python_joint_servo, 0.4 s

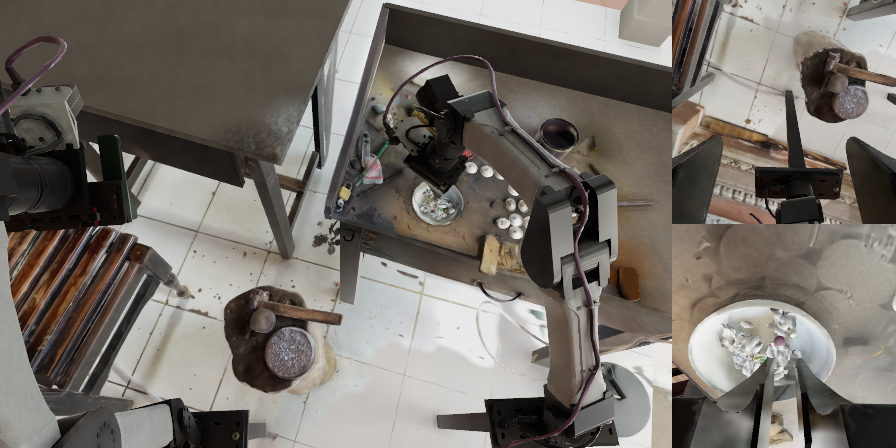R joints 19 136 116 -63 -3 -30, 440 -171 40, 10 10 -99, 76 -65 2, 15. L joints 12 85 111 -87 6 9, 274 356 324, 49 0 -87, 3 -100 1, 87. Camera 17 58 839, 40 -2 -91, -4 -100 0
right.servo_j([0.325, 2.370, 2.027, -1.096, -0.060, -0.531])
right.gripper.move(0.015)
left.servo_j([0.214, 1.480, 1.940, -1.520, 0.102, 0.151])
left.gripper.move(0.087)

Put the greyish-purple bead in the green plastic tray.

right.servo_j([0.337, 2.388, 2.022, -1.080, -0.062, -0.533])
right.gripper.move(0.014)
